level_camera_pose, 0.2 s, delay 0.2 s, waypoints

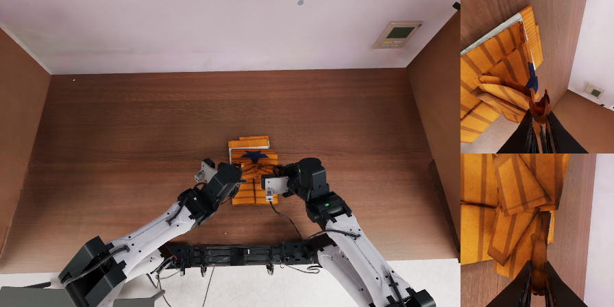R 159 773 238, -40 68 62, -8 -70 71, 12. L 30 755 240, 42 60 68, 10 -77 62, 12. Camera 901, 1 93 36, 100 -1 0
R540693310460568562492430571012 L507689310542560568510423562012

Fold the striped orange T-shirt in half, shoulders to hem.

R540699303459563566495426567000 L507698303541557571512419558000
